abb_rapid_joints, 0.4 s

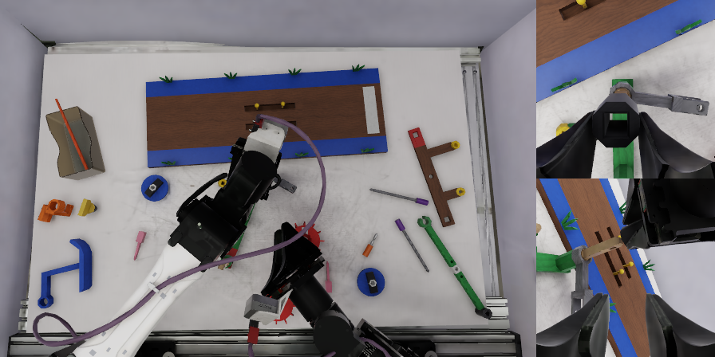R joints 52 70 34 25 14 -53, 289 -36 209, 77 61 -16, 45 -35 82, 27. L joints -38 114 102 -34 -12 -13, 428 8 167, 67 -25 -70, -35 -94 0, 26. Camera 310 -6 841, 13 -1 -99, 0 -100 1
T_ROB_R: MoveAbsJ [52.5,70.0,34.5,24.6,14.2,-53.4], vmax, fine, tool0;
T_ROB_R: g_MoveTo 27.0;
T_ROB_L: MoveAbsJ [-37.9,113.6,101.8,-33.7,-11.9,-12.7], vmax, fine, tool0;
T_ROB_L: g_MoveTo 25.8;

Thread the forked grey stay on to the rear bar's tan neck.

T_ROB_R: MoveAbsJ [52.6,70.5,34.6,24.1,14.3,-53.2], vmax, fine, tool0;
T_ROB_R: g_MoveTo 28.1;
T_ROB_L: MoveAbsJ [-37.9,113.7,100.5,-32.4,-11.7,-12.7], vmax, fine, tool0;
T_ROB_L: g_MoveTo 14.2;
